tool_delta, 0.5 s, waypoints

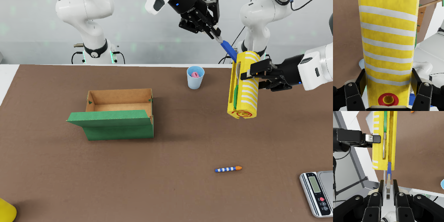R 138 466 622, 69 72 -10, -67 68 29, 17. L 248 573 531, -68 66 33, -72 -69 -7, 69. Camera 896, 0 81 59, 100 0 0

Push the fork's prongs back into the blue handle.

R502503502498499501518 L498502500500500499460
